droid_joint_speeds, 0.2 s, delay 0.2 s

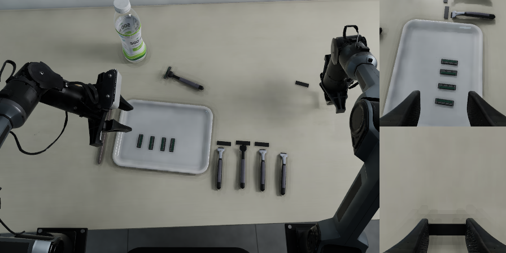R joints -9 124 -84 -13 56 88, 396 -408 35, -2 -21 -98, -100 -1 2, 37. L joints -5 95 -60 -43 66 106, 283 133 167, -1 -62 -78, -100 3 -2, 48. Camera -6 -13 863, 36 0 -93, -2 -100 -1

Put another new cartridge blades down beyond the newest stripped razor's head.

[0.37, -0.84, 1.05, 0.10, -0.44, -1.25, 1.00, 0.00, 0.00, 0.00, 0.00, 0.00, 0.00, 0.52]
